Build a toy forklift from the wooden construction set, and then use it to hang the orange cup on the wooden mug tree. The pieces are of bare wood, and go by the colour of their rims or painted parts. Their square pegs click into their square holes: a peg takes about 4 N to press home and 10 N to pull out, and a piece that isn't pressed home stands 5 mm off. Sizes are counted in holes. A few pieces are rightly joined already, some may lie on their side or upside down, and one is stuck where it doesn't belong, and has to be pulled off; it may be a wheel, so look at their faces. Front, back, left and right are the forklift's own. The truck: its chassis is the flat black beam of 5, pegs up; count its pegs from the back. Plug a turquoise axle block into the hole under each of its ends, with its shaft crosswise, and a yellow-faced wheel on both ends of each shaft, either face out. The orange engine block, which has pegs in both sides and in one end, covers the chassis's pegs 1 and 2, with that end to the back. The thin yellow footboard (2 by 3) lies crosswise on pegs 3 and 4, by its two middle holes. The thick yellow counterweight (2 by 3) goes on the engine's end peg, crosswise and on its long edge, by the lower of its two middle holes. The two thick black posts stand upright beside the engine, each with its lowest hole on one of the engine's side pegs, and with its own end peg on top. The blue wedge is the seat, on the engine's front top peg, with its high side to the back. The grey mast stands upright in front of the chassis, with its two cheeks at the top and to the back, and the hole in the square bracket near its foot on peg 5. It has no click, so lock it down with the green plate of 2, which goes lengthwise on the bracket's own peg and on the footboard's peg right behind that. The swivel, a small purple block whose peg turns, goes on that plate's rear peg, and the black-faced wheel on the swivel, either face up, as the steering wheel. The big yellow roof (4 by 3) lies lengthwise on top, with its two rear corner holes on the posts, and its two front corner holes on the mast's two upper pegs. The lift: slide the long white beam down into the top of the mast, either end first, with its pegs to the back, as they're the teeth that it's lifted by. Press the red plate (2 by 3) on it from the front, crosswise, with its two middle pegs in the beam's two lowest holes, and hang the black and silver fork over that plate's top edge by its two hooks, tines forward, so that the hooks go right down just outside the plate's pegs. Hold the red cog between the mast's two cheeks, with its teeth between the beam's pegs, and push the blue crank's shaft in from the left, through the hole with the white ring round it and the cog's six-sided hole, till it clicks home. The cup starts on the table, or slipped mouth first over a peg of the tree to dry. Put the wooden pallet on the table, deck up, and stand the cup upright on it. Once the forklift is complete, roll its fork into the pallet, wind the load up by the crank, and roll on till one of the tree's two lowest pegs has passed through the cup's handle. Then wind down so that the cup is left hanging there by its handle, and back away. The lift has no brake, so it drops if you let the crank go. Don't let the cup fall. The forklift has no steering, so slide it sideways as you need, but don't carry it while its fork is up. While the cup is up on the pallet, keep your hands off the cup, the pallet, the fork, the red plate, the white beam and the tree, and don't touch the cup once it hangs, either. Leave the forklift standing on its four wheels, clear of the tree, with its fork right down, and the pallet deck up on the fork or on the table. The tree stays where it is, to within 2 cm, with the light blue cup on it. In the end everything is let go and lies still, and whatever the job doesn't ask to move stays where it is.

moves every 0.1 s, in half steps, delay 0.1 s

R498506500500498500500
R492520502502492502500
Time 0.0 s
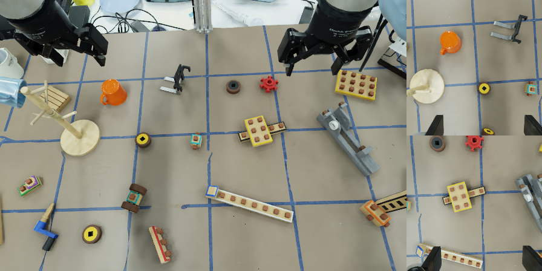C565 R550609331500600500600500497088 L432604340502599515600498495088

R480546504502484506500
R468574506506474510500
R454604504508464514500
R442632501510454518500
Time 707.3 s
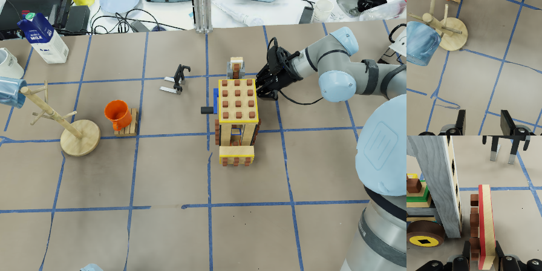C565 R531683371429570501502500600027 L359592306500600500530500405048

L500502500500500500533
L500502500500500500517
L500502500500500500507
L500502500500500500506
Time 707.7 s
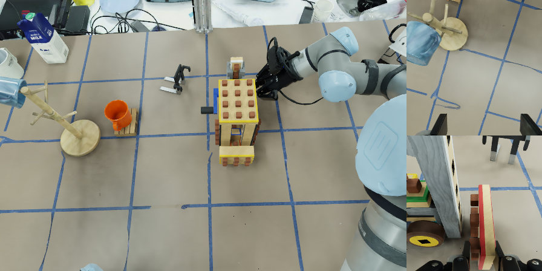C565 R531683371429570501502500600027 L359592306500600500530500405083

hold
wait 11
L506502506
L522514524502498506500
L547528550504496514500
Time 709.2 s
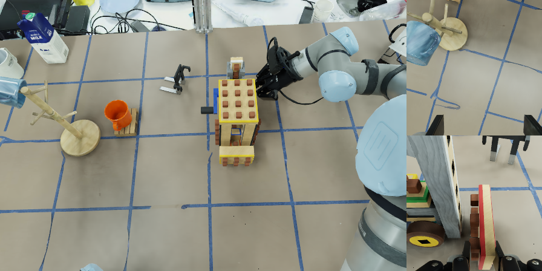C565 R531683371429570502502500600027 L359592306500600500530500405087

L581548579508494522500
L619564605514492528500
L657576620522490530500
L695582626530488532500
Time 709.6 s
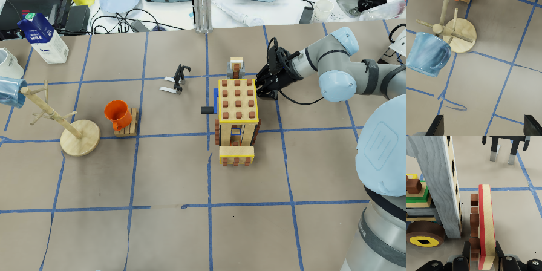C565 R531683371429570502502500600027 L367596314492600503532505405087

L725584620538488530500
L683564588530490522500
L695560572534490516500
L697554554536490512500
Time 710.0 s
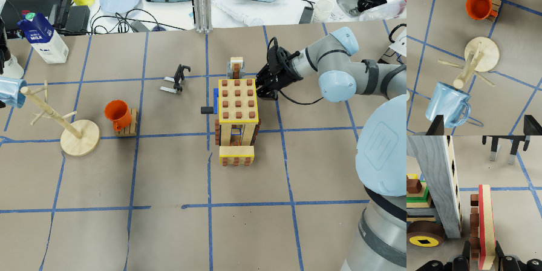C565 R531683371429570502502500600027 L390605328479597515534522409087

L700552540538490508500
L688546526536492504500
L650536514530494502500
L602524507520496500500
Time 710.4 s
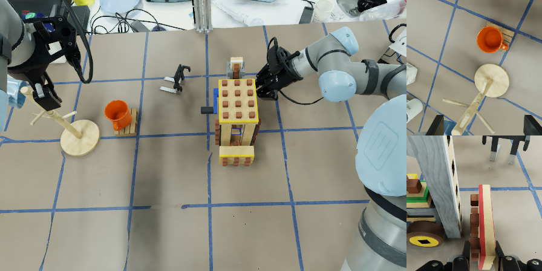C565 R531683371429570502502500600027 L413611334474592528537536414087

L560516503512498500500
L532510502506498500500
L516506500
L508506500
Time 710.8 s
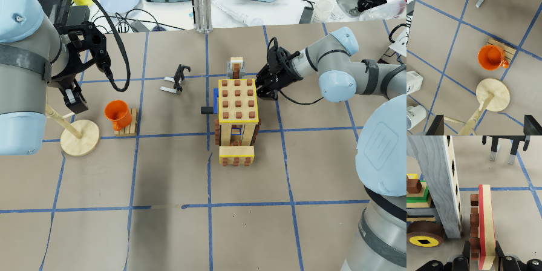C565 R531683371429570502502500600027 L422613334474590534538542418087

L504504500
L502504500
hold
hold
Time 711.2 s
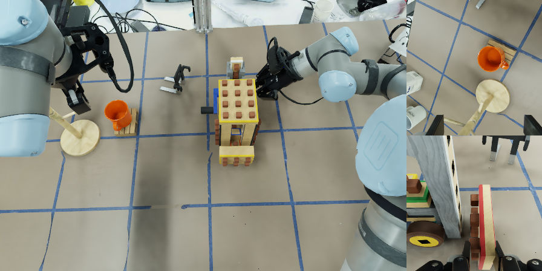C565 R531683371429570502502500600027 L423614334474590534538542418087

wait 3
L510502500502500500500
L540506500508500498500
L588516495518498496500
L642524485530496494500
L694532466542492488500
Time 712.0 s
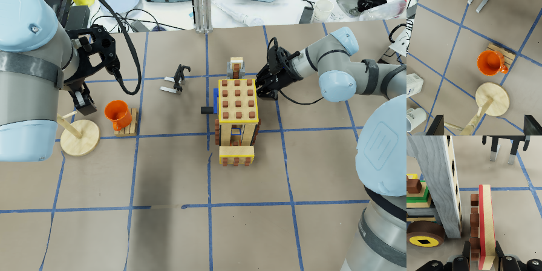C565 R531683371429570501502500600027 L428615334474589537539545419087

L735536442550492479500
L693528446542494482500
L707528422546494474500
L715526396546494466500
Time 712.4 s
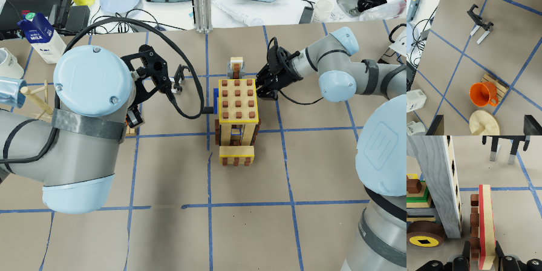C565 R531683371429570501502500600027 L452619330478583552544556430087

L725526366550494455500
L677520386538496464500
L665518372536498460500
L645514371532498458500
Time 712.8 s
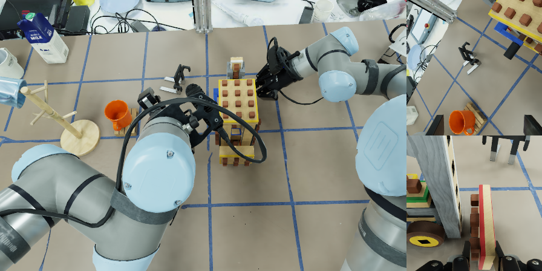C565 R531683371429570501502500600027 L477622317488574566554561442087

L627512373528500460500
L599508393522500466500
L565504423514500476500
L538502454508500486500
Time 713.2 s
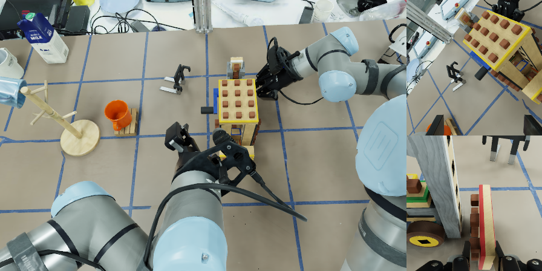C565 R531683371429570501502500600027 L492623302499567575564558449087

L520500476504500492500
L510500488
L504500494
hold
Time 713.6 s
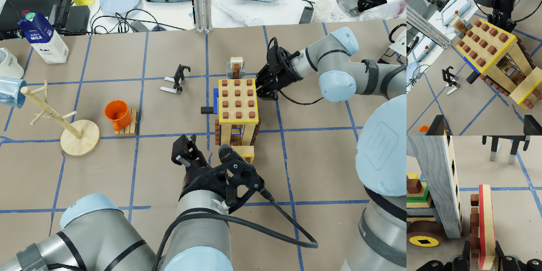C565 R531683371429570501502500600027 L496623298502565576566556450087

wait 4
L504504504500498498500
L516522512502492490500
L534546520504484480500
L554578527508474470500
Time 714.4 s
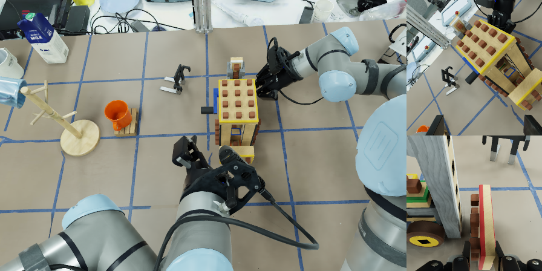C565 R531683371429570501502500600027 L497624298503564576568555451087

L568610531512464458500
L578640531513458446500
L580664523515452438500
L576680513515450432500
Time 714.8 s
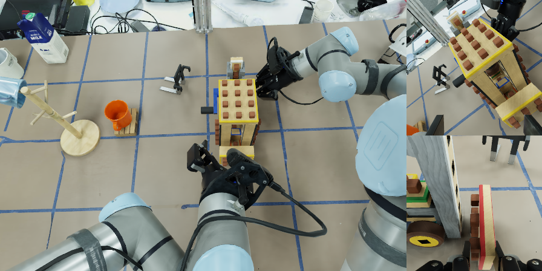C565 R531683371429570501502500600027 L504636302502561579582545464087

L566688499515450430500
L552684487515454432500
L538672480513458436500
L524646476511466446500
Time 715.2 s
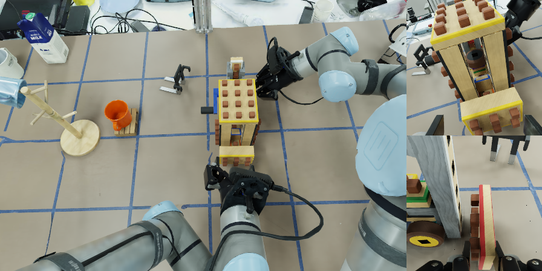C565 R531683371429570501502500600027 L512658302502555584597521484087

L514610480510474458500
L508572484506484474500
L504542492504490484500
L502522496502496492500
